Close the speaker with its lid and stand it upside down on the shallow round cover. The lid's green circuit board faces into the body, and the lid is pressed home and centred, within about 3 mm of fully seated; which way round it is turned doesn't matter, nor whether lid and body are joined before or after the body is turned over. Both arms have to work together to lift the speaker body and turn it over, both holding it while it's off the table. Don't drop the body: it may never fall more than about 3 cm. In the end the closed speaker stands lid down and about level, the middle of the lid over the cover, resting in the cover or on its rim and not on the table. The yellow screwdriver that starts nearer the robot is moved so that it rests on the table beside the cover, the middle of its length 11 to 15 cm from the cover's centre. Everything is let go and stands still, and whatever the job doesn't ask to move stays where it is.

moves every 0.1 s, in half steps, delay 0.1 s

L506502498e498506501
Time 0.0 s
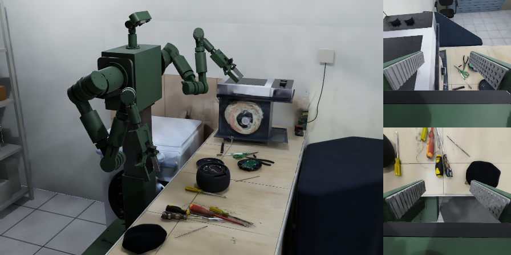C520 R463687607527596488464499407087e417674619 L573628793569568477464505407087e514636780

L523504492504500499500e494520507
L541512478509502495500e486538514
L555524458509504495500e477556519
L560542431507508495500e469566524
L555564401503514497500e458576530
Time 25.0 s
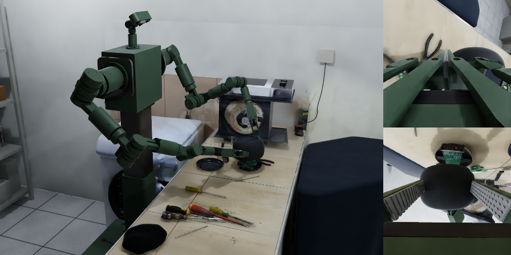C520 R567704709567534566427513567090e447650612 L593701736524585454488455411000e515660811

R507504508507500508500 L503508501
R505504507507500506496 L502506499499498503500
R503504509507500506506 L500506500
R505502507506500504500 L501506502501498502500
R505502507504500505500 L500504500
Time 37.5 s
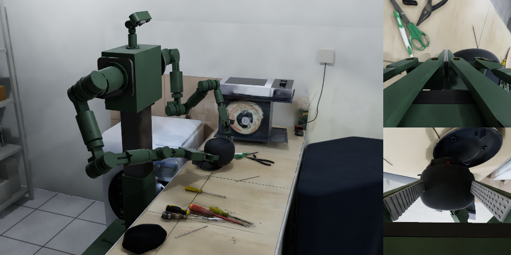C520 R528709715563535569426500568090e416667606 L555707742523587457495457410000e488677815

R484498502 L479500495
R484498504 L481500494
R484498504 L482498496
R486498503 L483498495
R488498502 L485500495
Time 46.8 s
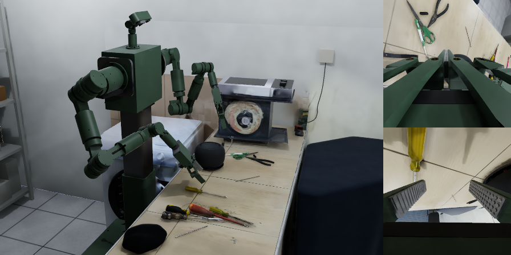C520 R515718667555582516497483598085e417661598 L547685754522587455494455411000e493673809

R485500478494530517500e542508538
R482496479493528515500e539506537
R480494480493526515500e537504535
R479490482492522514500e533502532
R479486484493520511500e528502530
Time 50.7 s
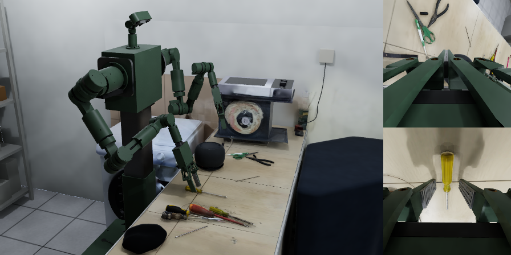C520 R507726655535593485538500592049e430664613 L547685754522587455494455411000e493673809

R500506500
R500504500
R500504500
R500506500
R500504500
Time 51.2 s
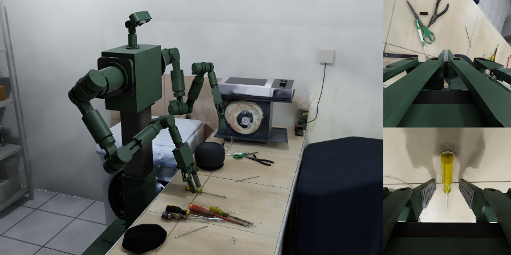C520 R507727655535593485538500592049e430664613 L547685754522587455494455411000e493673809

hold
hold
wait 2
R500500500500500500460
R500500500500500500460
R500500500500500500471
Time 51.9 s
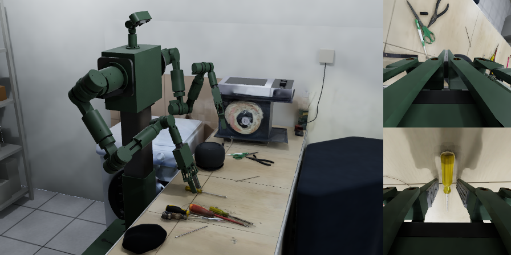C520 R507727655535593485538500592021e430664613 L547685754522587455494455411000e493673809

R500500500500500500488
R500500500500500500488
R500500500500500500488
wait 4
R500494500
R500488500
R502474499
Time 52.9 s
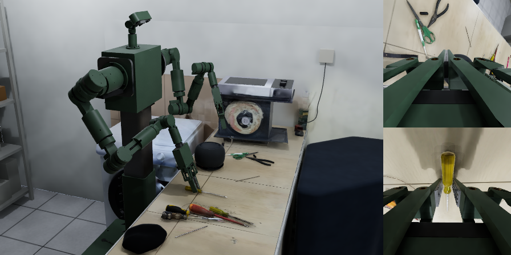C520 R507726655534593485538501592021e431664613 L547685754522587455494455411000e493673809

R502460499
R505462524502492499490
R507466548502486499490
R505480530500492500490
R503496508
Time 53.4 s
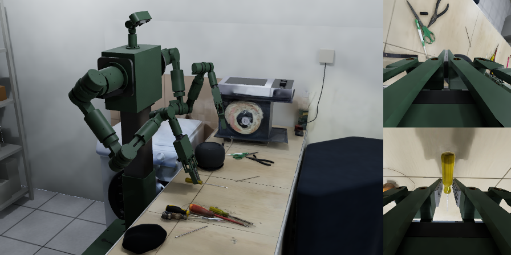C520 R508718661535593488532500595021e436662615 L547685754522587455494455411000e493673809

hold
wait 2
R507498525502494499490e513494506
R519496585504478499490e544474516
R524498634501462497490e574452528
R518502641497458499490e582438538
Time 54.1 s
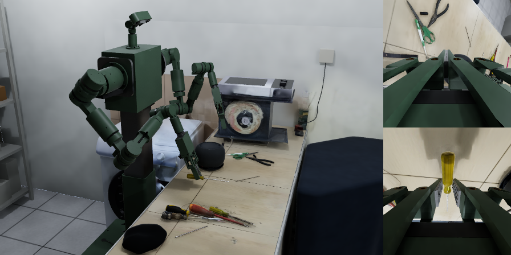C520 R511718682537593497512498599021e444656619 L547685754522587455494455411000e493673809

R507506611496466500490e571440536
R502506563497480499490e544458522
R501502521498492501490e515484507
hold
hold
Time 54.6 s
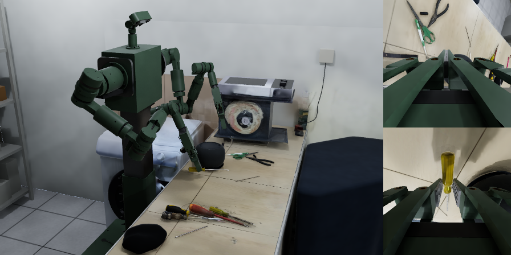C520 R512719694537593500499500600021e454648624 L547685754522587455494455411000e493673809

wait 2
R500508500
R499512498
R497512499
R500512500e485522506
R500512500e484524508
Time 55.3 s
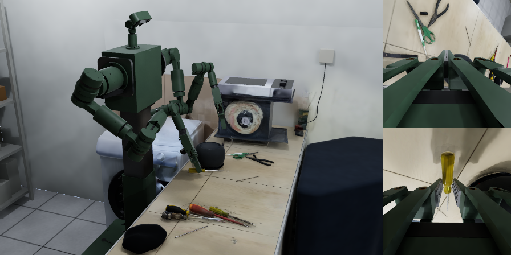C520 R512721694538593500498501600021e453649624 L547685754522587455494455411000e493673809

R496512501
R498508501
R500508500
R500508500
R500506500
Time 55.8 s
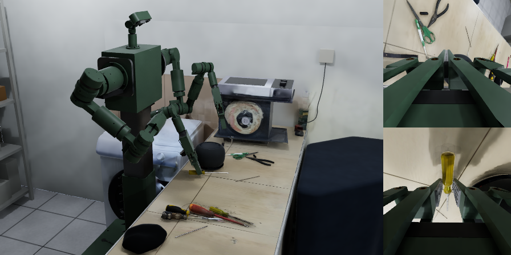C520 R512724694537593500499500600021e451652625 L547685754522587455494455411000e493673809

R500506500
R499506498e491512503
R499504498e491512503
R498504501
R498504501
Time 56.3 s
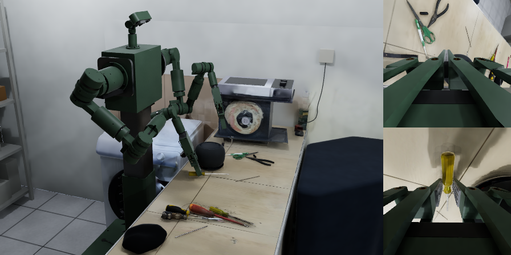C520 R512725694537593500499500600021e450654626 L547685754522587455494455411000e493673809

R500504500
R500504500
R500504500
R500506500
R500506500
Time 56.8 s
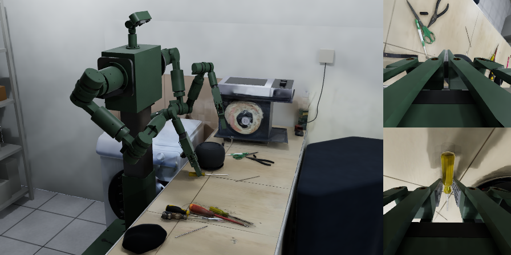C520 R512726694537593500499500600021e450654626 L547685754522587455494455411000e493673809

R500504500
R498504501
hold
hold
hold
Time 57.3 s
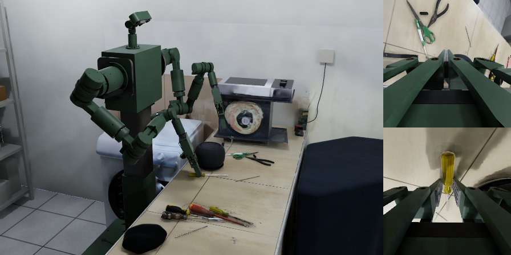C520 R512727694537593500498500600021e450654626 L547685754522587455494455411000e493673809

hold
R500502500500500500530
R500500500500500500530
R500500500500500500525
R500500500500500500507
hold
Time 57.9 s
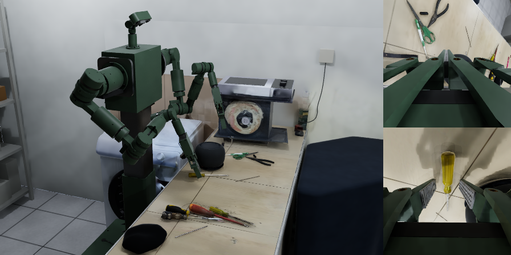C520 R512727694537593500498500600050e450654626 L547685754522587455494455411000e493673809

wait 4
R500492500
R500484500
R498460501
R496440501
R488418502
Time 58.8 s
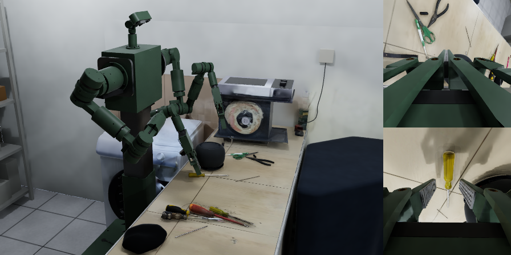C520 R511719694537593500499501600050e452652626 L547685754522587455494455411000e493673809

R481402501
R486420503
R489440504e503502518
R494470500e495512515
R498496505
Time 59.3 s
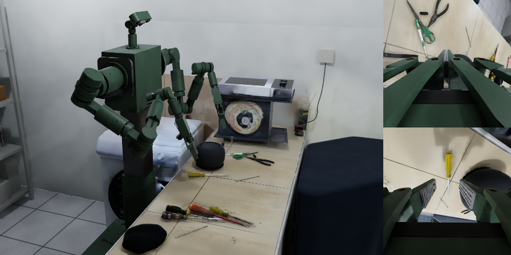C520 R507700694537593500499500600050e455649628 L547685754522587455494455411000e493673809

hold
hold
hold
hold
hold
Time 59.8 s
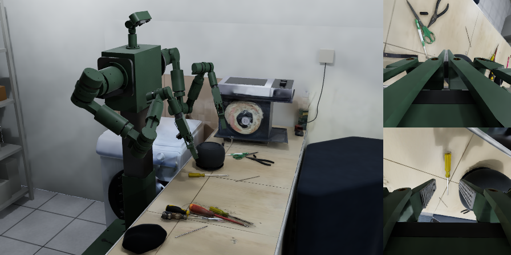C520 R507701694537593500499500600050e455649629 L547685754522587455494455411000e493673809

hold
hold
hold
hold
hold
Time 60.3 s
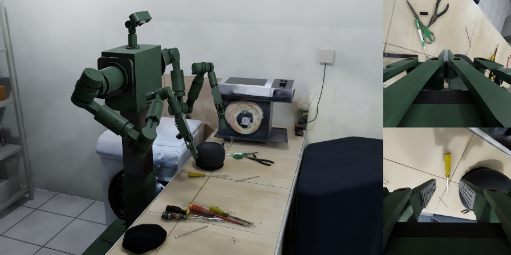C520 R507701694537593500499500600050e455649629 L547685754522587455494455411000e493673809

hold
hold
hold
hold
hold
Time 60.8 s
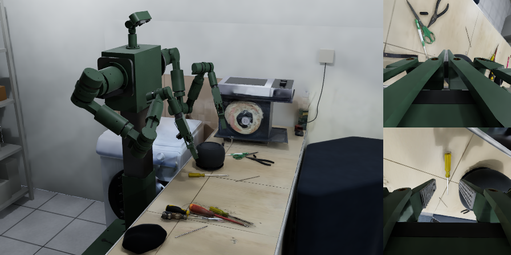C520 R507701694537593500499500600050e455649629 L547685754522587455494455411000e493673809

done
